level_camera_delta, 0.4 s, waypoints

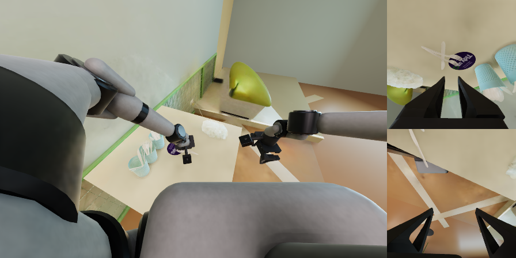R 297 452 283, -1 100 -2, -1 2 100, 90. L -54 560 398, -12 91 39, -98 -4 -20, 27. Base. Camera 682, 1 72 69, 100 -1 0

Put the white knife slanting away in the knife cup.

R500500500 L519559484495515495501 B500500500
